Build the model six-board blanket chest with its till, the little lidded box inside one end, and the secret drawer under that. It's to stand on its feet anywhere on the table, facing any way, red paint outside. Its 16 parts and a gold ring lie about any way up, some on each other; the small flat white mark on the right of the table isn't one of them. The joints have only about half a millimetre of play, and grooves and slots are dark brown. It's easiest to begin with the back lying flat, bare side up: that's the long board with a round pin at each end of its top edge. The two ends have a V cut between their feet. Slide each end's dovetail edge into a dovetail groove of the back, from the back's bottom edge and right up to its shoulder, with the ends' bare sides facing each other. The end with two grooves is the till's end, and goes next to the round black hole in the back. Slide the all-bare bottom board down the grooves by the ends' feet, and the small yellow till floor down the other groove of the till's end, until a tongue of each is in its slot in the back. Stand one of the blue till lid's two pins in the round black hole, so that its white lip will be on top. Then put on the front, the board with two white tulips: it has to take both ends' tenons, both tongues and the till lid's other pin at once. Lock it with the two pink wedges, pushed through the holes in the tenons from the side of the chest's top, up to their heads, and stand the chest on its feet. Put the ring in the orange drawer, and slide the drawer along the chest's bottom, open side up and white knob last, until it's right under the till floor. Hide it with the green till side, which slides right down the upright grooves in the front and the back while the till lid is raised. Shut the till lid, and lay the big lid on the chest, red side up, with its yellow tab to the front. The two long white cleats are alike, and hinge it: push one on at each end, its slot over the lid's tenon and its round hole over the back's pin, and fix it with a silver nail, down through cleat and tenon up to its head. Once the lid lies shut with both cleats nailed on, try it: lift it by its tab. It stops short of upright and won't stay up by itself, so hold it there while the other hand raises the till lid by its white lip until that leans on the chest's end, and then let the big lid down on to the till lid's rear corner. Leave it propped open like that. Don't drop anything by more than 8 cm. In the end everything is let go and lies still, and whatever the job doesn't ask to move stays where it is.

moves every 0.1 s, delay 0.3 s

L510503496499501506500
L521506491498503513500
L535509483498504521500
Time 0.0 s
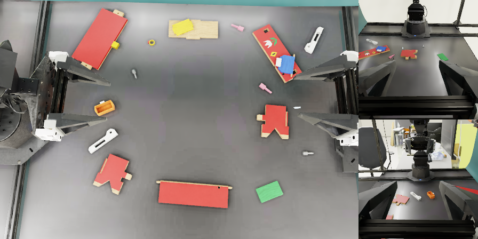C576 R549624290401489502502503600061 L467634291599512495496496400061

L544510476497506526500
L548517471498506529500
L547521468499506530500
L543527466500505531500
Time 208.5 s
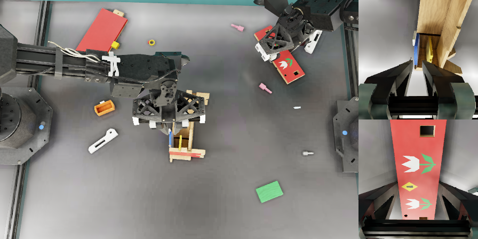C576 R568702346502600498588499547053 L494683288501597474600500503012

R495492505 L496511495
R496492504 L495514494500502502500
R497494503 L494513494500503503500
R498496502 L495511494499503503500
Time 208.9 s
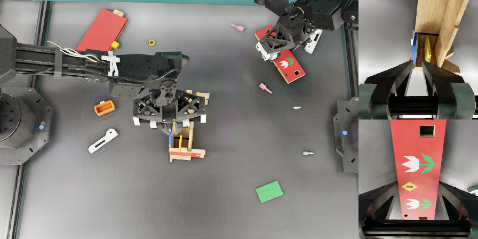C576 R568701346502600498588499547053 L495683288502597474600498503012

R498498502 L495511495499502503500
L495511495500502503500
L495511496500502503500
L495510496500502503500
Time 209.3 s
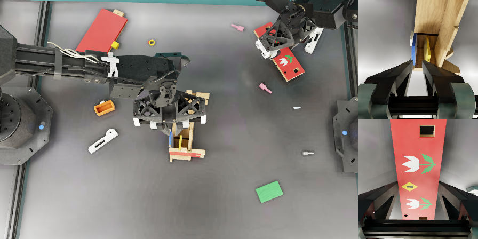C576 R567700347501600500588499547053 L495683287503597474600498503012

L495508496
L497506497
L498504499
hold
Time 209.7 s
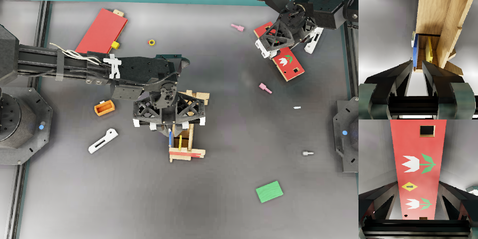C576 R567700347501600500588499547053 L494685287501596474600499502012

hold
hold
hold
hold
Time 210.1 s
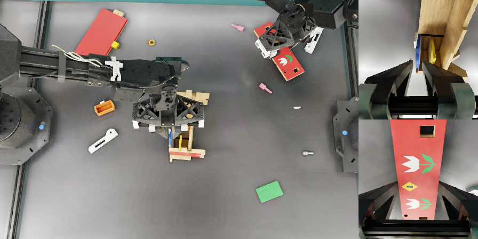C576 R567699347501600500588499547053 L493686286500596474600500501012

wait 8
L500504500
L500507500
L500506499
L500506499
L501507500
L500506500
L501505500
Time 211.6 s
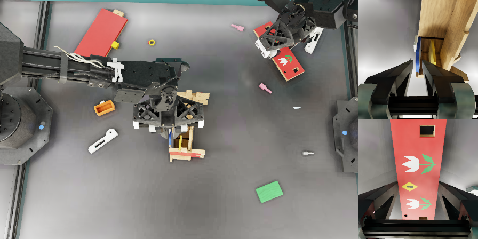C576 R567699347501600500588499547053 L493688286500597474600500501012

L502504499
L504503499
L505501498
L506498499
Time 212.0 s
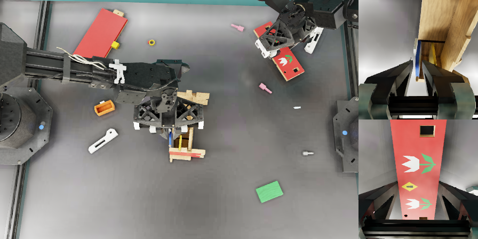C576 R567699347501600500588499547053 L494690286500597474600500501012

L505497498
L505496498
L504496499
L503497499
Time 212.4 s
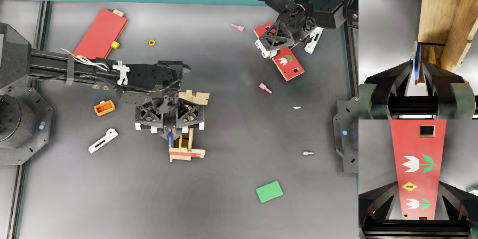C576 R567699347501600500588499547053 L494691286499597474600501501012

L502498499
L501498500
hold
hold
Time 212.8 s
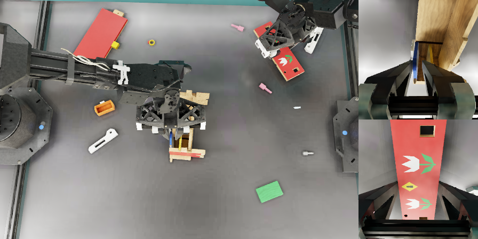C576 R567699347501600500588499547053 L495691286500597474600500501012

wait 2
L501497500
L500495500
L501492500
L500491500
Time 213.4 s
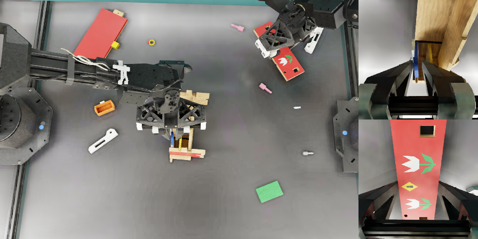C576 R567699347501600500588499547053 L495691286500596474600500500012

L501489500
L501486500
L501482500
L502478500
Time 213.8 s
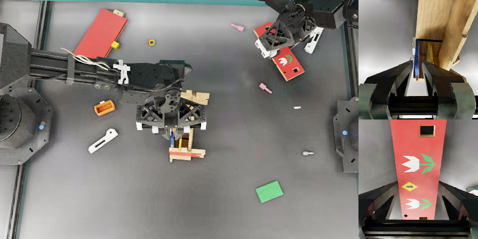C576 R567699347501600500588499547053 L495690286499596473600502500012

L502482501
L501487500
L501491500
L501492500
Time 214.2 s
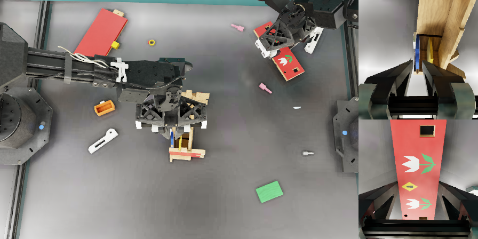C576 R567699347501600500588499547053 L495686286498596473600502500012

L501492501
L501493501
L501495500
L501496500
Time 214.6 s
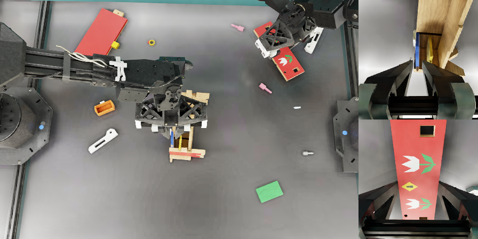C576 R567699347501600500588499547053 L495685286498596473600502500012

hold
hold
hold
hold
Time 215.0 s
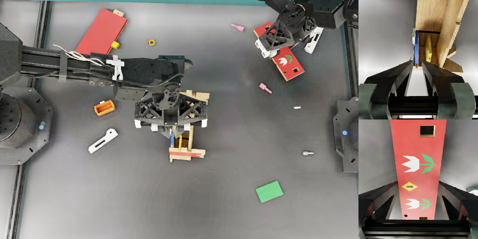C576 R567699347501600500588499547053 L495684286500596474600501500012

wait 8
R489494496500502500490 L487493503
R478487493500504500490 L476486504
R466480486500505500490 L455481508
R460477482500505500490 L441480510
R455472474500506501490 L428484511500499501500
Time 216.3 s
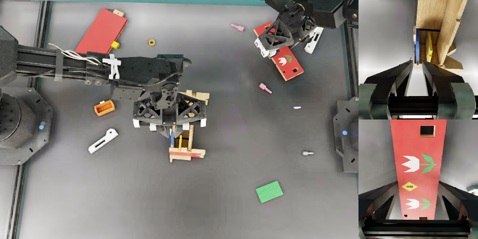C576 R566698347501600500589499545053 L493681286501596474600499500012

R452469470500507501490 L423488510
R449464461500508501490 L429496507
R449461455500508500490 L437503505500500502500
R449462449500509500490 L453508503
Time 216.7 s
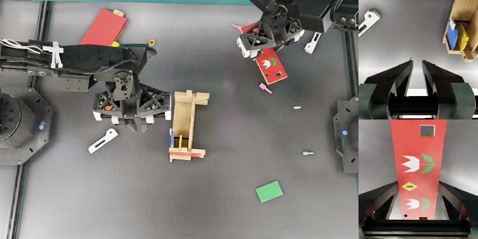C576 R554691341501600500593499537053 L477673287502596474600498500012

R450465447500510500490 L466510502
R448475445499512500490 L481510502499500503500
R446482445499513500490 L490509503499500503500
R443496446499514499490 L495509503500499504500
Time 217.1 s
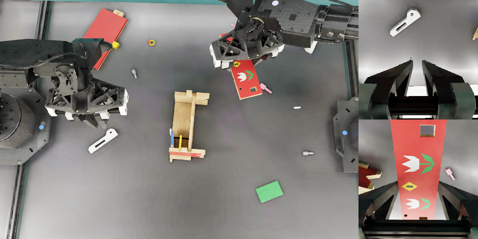C576 R534676325499600500597501523054 L454670289504596474600496500012

R441505448499515499490 L496509502500499504500
R451513454500514499490 L496509502499499504500
R459515459500511500490 L496509502499499504500
R476517475500506500490 L497508501499499503500
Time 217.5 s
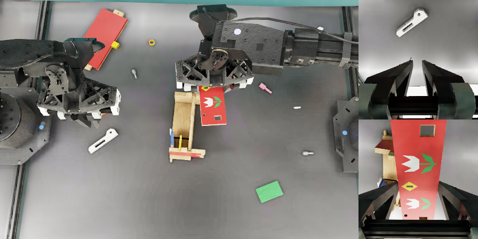C576 R515670306499600499600501504054 L452670289504596474600495499012

R488518488 L499506501
R495512497 L499504500
R498508499
R500505500
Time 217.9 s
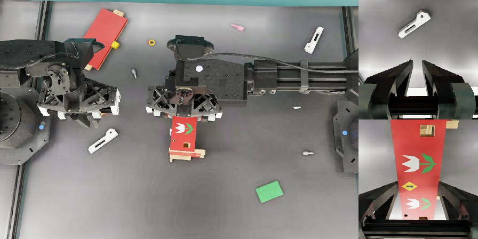C576 R503675295499600499600501492053 L451671290503596474600497500012

R501504500
R501505500
R501504499
R501504499
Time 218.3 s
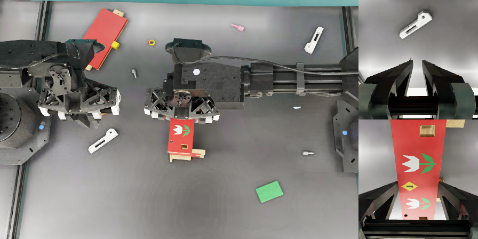C576 R501677294498600499600502491053 L450672290502596473600498500012

R501503500
R501502499
hold
hold
hold
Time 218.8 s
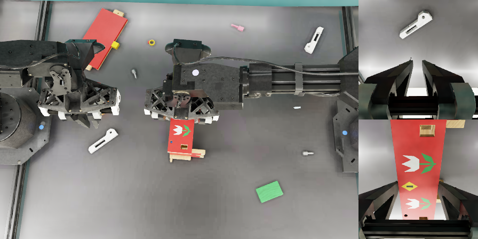C576 R502677294499600499600501491053 L450672290502596473600499500012

R500504500
R500506500
R500505499
R500506499
R499506499
R499504499
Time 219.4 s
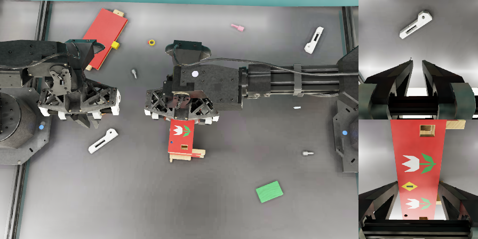C576 R502679294499600499600501491053 L450672290502596473600498500012

R500505499
R500506499
R500505500
R500502499
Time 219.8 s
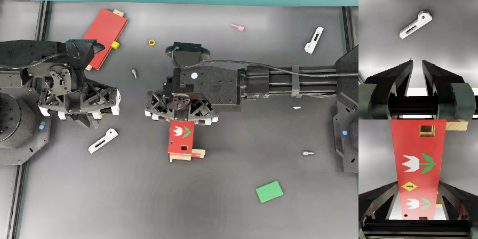C576 R502681294499600499600501491053 L450672290502596473600498500012

hold
hold
hold
R500500500
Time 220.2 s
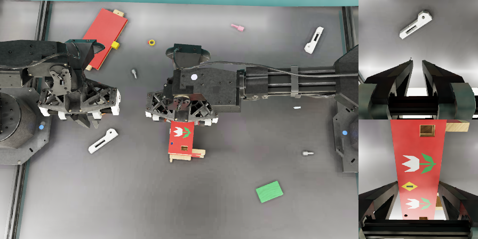C576 R502682294499600499600501491053 L450672290502596473600498500012

R499501500
R500502500
R500503500
R500505500
R500506500
R499507500
R500509500
R500509500
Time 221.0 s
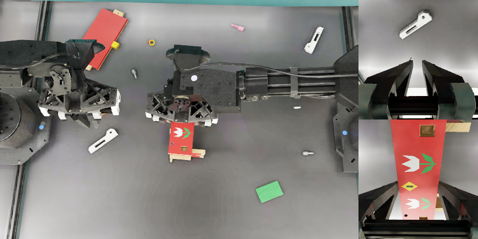C576 R502683294499600499600501491053 L450672290502596473600498500012

R499508499
R500507500
R500507500
R500507500
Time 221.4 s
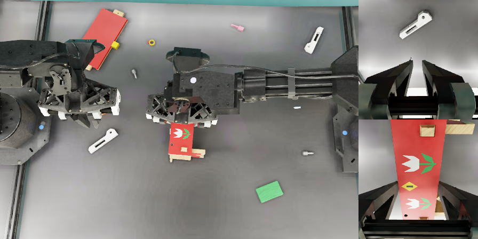C576 R502686294499600499600501491053 L450672290502596473600498500012

R500507500
R500504500
R500504500
R500500500
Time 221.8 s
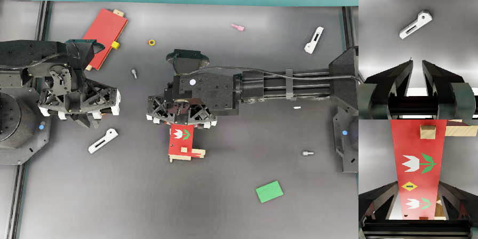C576 R502688294499600499600501491053 L450672290502596473600498500012

R500500500
hold
hold
R500500500500500500514
R500500500500500500508
R500500500500500500507
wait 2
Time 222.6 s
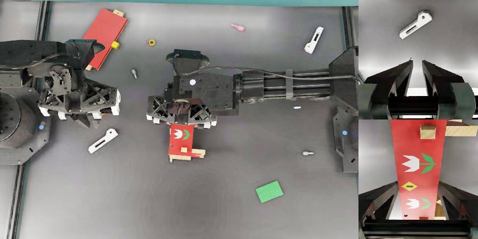C576 R502688294499600499600501491056 L450672290502596473600498500012

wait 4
R500493500
R500487500
R502481501500499501500
R502475501500497502500
R511471503500492502500
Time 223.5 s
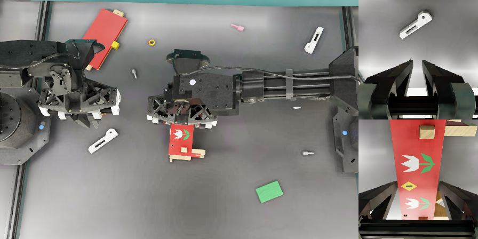C576 R502688294500600499600500491060 L450672290502596473600498500012

R519469505500488503500
R538466509501480502500
R553464513501473502500
R562480527501468502470
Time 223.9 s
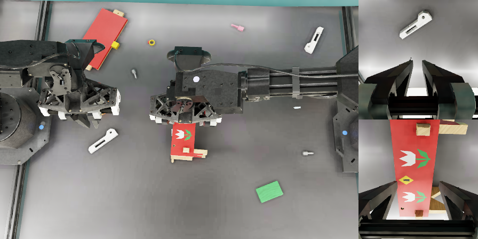C576 R505683294501600499600499498060 L450672290502596473600498500012

R566498539501467501470
R560521549501471501482
R553533553501475501500
R549539549501478500500
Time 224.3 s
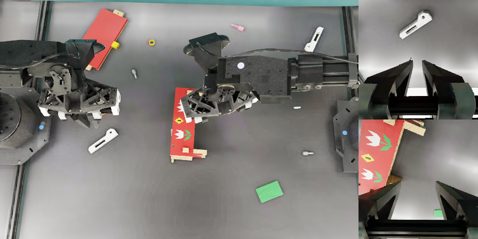C576 R524675298501600499594500535041 L450672290502596473600498500012

R547538543501480501500
R541533532500484501500
R536529525500487501500
R523524515500492500500
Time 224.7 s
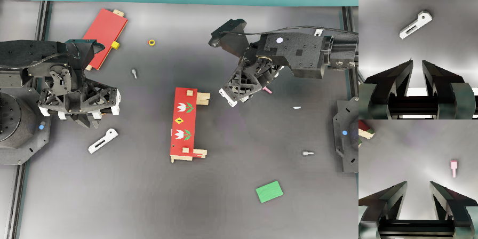C576 R541685313501600500578499562031 L450672290502596473600498500012

R511521507500497501500
R504514503
R503509502
R503505502
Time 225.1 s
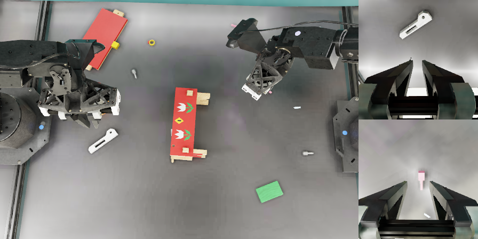C576 R554696322500600500566500575031 L450672290502596473600498500012

R503504502
R502504502
R502504502
R502503501
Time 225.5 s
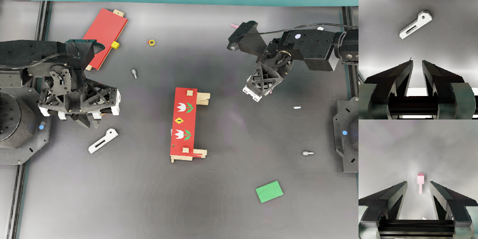C576 R554698322499600501565500576031 L450672290502596473600498500012

R501502501
hold
hold
hold
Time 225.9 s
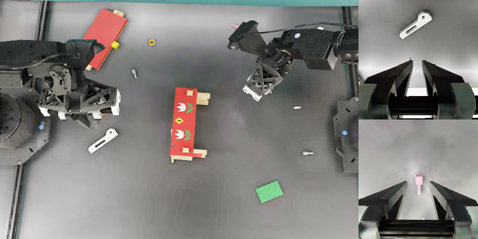C576 R555699323500600500565500576031 L450672290502596473600498500012

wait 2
R501503500
R500505500
R500507500
R501508499
R501508499
